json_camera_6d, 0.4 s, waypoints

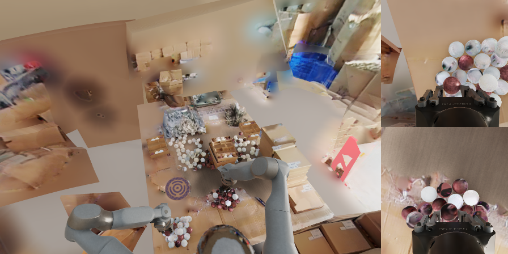R 238 475 1288, 2 70 71, 86 -38 35, 36. L -143 655 1121, 2 71 71, 100 -1 -2, 36. Camera 1310, -2 -71 -71
{"right": {"position": [0.238, 0.475, 1.288], "rotation": [-0.510, -0.601, 0.615, 0.860, -0.377, 0.345], "gripper": 0.036}, "left": {"position": [-0.143, 0.655, 1.121], "rotation": [0.004, -0.708, 0.706, 1.000, -0.011, -0.017], "gripper": 0.036}}

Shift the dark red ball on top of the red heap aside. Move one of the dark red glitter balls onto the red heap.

{"right": {"position": [0.238, 0.469, 1.284], "rotation": [-0.511, -0.610, 0.605, 0.859, -0.377, 0.345], "gripper": 0.025}, "left": {"position": [-0.141, 0.643, 1.109], "rotation": [0.010, -0.712, 0.702, 1.000, -0.006, -0.021], "gripper": 0.025}}
